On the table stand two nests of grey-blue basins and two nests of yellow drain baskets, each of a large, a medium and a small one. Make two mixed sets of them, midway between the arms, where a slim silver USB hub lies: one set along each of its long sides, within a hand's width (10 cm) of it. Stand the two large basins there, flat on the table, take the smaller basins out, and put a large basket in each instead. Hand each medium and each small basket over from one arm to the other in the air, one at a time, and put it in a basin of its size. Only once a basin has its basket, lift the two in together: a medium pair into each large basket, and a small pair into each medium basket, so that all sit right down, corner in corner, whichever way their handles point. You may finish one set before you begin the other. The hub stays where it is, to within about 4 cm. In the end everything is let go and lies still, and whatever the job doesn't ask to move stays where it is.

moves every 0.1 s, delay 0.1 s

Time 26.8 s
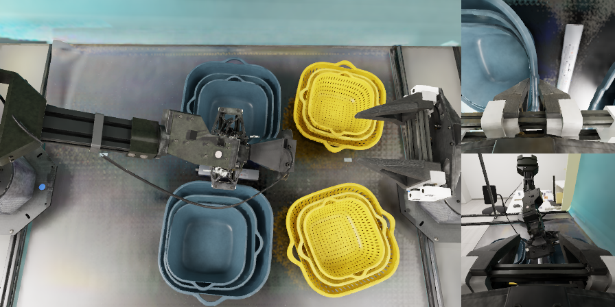C572 R544602289400504509509502600061 L503664305503593536493536407009

L498502502
L498502502
L498502502
L498502501
L498501502
L498501501
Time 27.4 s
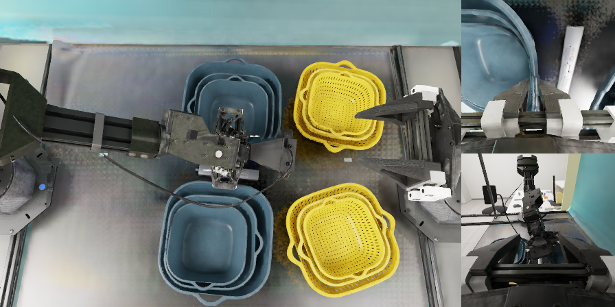C572 R544602289400504509509502600061 L504664305504593536493536407009

L498501501
L498501501
hold
hold
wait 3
L500500500500500500514
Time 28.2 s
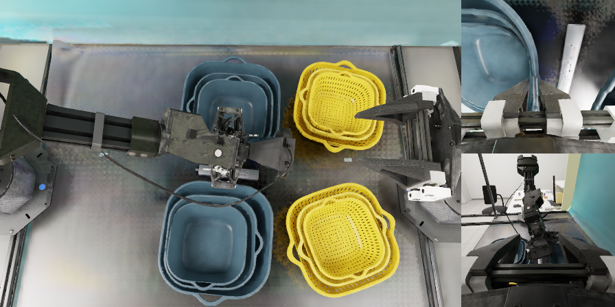C572 R544602289400504509509502600061 L503665305503593535493536407009

L500499500500500500509
L500499500500500500506
L501499499
hold
L501499499
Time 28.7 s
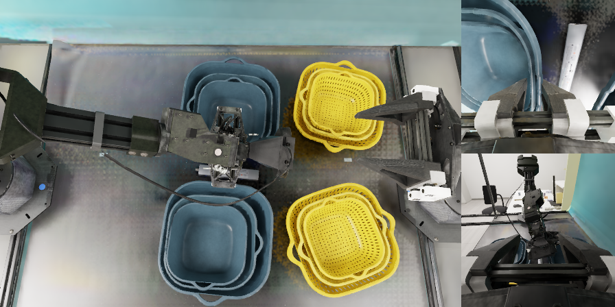C572 R544602289400504509509502600061 L503665306503594535494535407018

hold
L501499499
L501493496
L500486494
L501471489
L504457484
L506459480499496497500
L505469479498490498500
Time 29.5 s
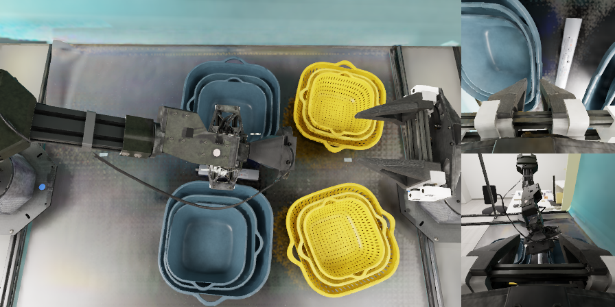C572 R544602289400504509509502600061 L502658303500594535495535407018

L506479477497484499500
L507485476496481499500
L507492474495480500500
L507495474495480500500
L507496474495480500500
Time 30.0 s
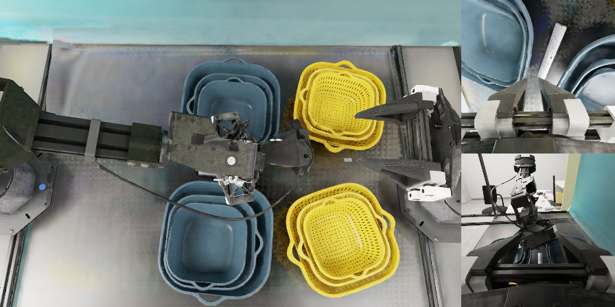C572 R544602289400504509509502600061 L504650294492595529522530407018

L507496473495480500500
L507497473495481499500
L507497473495481499500
L507498473495480498500
L507497473495480498500
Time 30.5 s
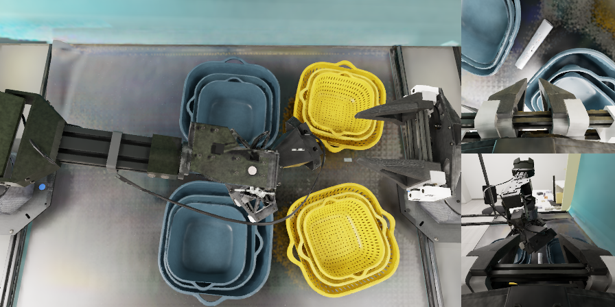C572 R544602289400504509509502600061 L506649284485597518552524418018

L507497473495481498500
L507497473496481498500
L507498473496481497500
L507498473496481497500
L507498473496481496500
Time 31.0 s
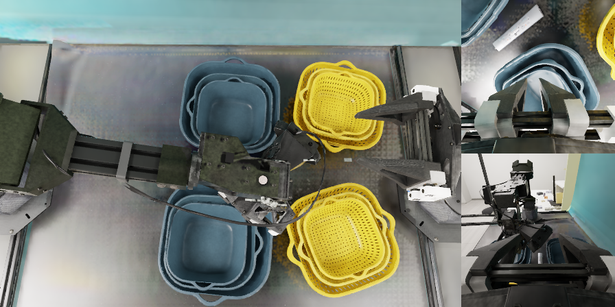C572 R544602289400504509509502600061 L508649274483598507577517439018

L507498473496480496500
L507499472496481496500
L507499473496481495500
L508500473496481495500
L506501474497482496500
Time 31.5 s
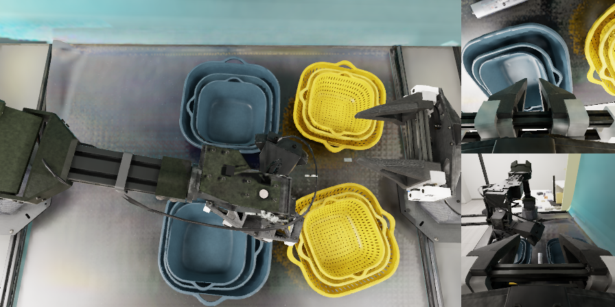C572 R544602289400504509509502600061 L510649264488599497594510468018

L503500482498488497500
L501502484498491497500
L501503487499491498500
L501500488499491498500
L500499489499494498500
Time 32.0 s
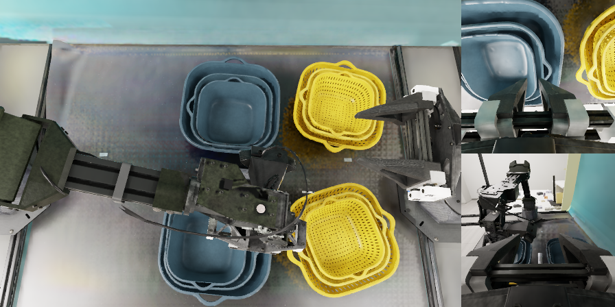C572 R544602289400504509509502600061 L512651258494600492599506488018

L499501492499497498500
L499503494
L498502496
L498501496
L498498497
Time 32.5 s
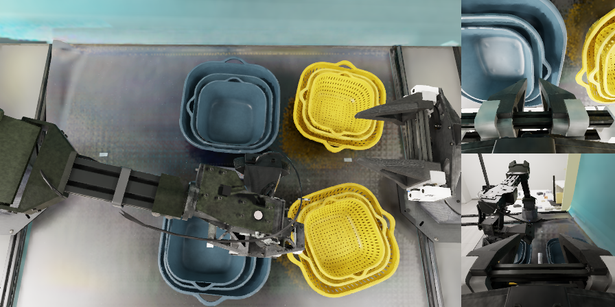C572 R544602289400504509509502600061 L512654256495600492600504493018

L499496496
L499495496
L499495496
L499495496
L499495496
L499495498
L499496498
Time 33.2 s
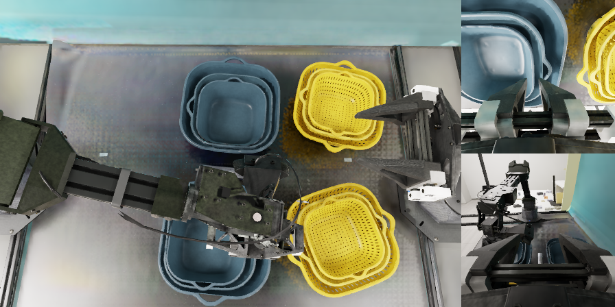C572 R544602289400504509509502600061 L512654256495600491600504493018

L500498500
hold
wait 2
L499501500502500500500
L497504500503500501500
L497509499
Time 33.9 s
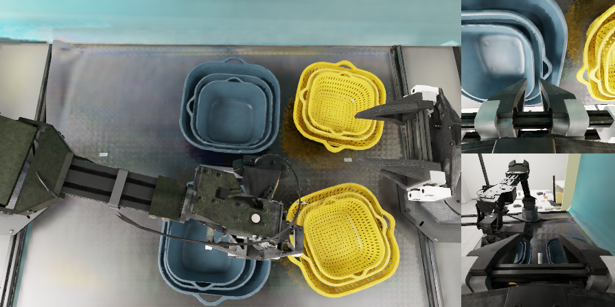C572 R544602289400504509509502600061 L512653255496600492600504493018

L498514499
L499517500
L500518501
L499518500
L499519500
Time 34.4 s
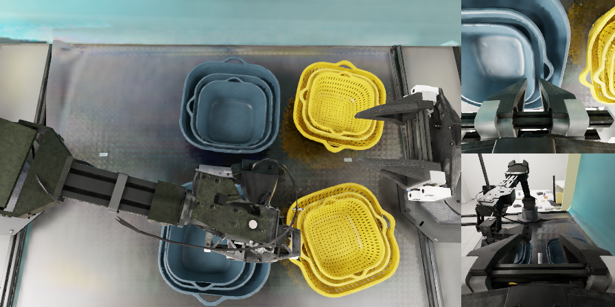C572 R544602289400504509509502600061 L512656255497600493600503492018

L498518500
L496518501
L494518501
L493517501
L495512501
